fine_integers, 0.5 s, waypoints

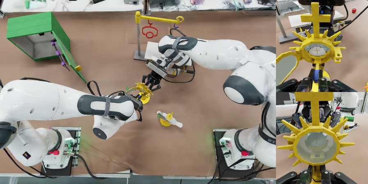R 278 12 112, -72 59 -37, 64 77 -1, 16. L 236 43 137, 64 -46 -62, -58 -81 0, 10. Camera -38 26 1051, 32 2 -95, 0 -100 -2
27847,1157,11204,-6709,-18563,-4474,1645,23586,4262,13703,24811,-7967,12111,963

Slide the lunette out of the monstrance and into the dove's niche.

28241,1039,11122,-6781,-18597,-4548,7,21875,5336,13674,24802,-7963,12155,0
